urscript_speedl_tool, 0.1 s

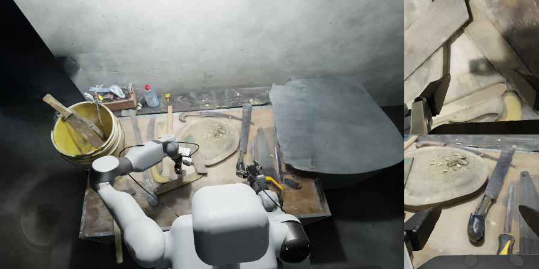R 229 1297 500, -17 55 82, 97 -3 22, 100. L -126 1360 496, 12 99 -3, -25 0 -97, 79. Camera 1454, -1 88 47, 100 1 0

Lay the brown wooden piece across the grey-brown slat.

speedl(in_tool([0.000, 0.000, 0.000, 0.00, 0.00, 0.00]), a=5) # right
rq_move(0) # right
speedl(in_tool([-0.030, 0.108, 0.018, 0.09, 0.03, -0.72]), a=5) # left
rq_move(53) # left
